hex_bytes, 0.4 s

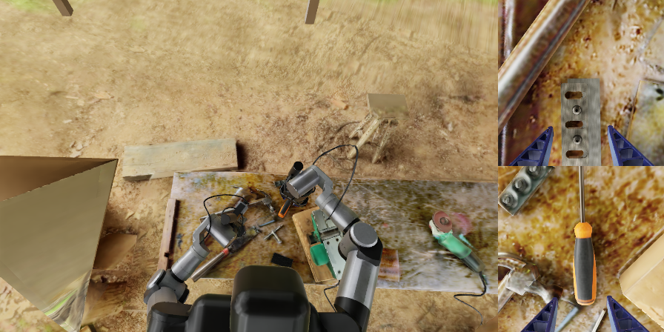R 184 1227 407, -4 99 13, 85 11 -51, 44. L -41 1309 326, 25 91 34, 81 -1 -59, 49. Camera 1327, 1 91 43, 100 -1 0

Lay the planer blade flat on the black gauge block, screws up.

80080080080080080091F7F7801842800800800894
